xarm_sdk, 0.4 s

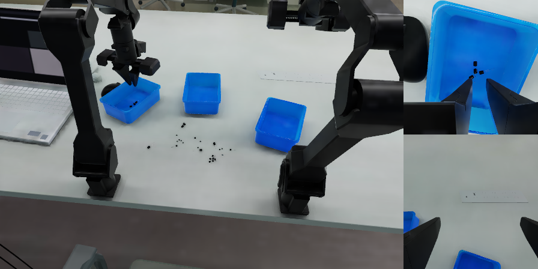R 351 -232 281, 76 -2 -65, -1 -100 1, 86. L 336 243 85, 0 0 -100, -24 -97 0, 15. Camera -341 -42 557, 70 6 -71, 10 -100 1
right.set_servo_cartesian([350.9, -232.3, 281.3, 178.8, -49.4, 0.4])
right.set_gripper_position(847)
left.set_servo_cartesian([336.1, 243.0, 85.0, -179.8, -0.1, -13.8])
left.set_gripper_position(144)

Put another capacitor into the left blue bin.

right.set_servo_cartesian([350.9, -232.3, 281.2, 178.8, -49.5, 0.5])
right.set_gripper_position(848)
left.set_servo_cartesian([308.6, 215.4, 84.3, -179.8, -0.1, -16.3])
left.set_gripper_position(154)
